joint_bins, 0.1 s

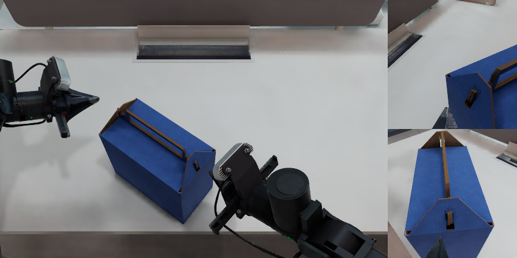R joints 45 67 52 -8 -2 -3, 281 -23 253, 62 67 -41, 74 -67 0, 0. L joints 11 108 96 -44 67 56, 461 234 249, 39 -85 -35, -91 -41 0, 0. Camera -3 10 867, 53 1 -85, 1 -100 -1

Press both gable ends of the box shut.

128 126 128 126 128 128 0 129 130 132 124 128 130 0
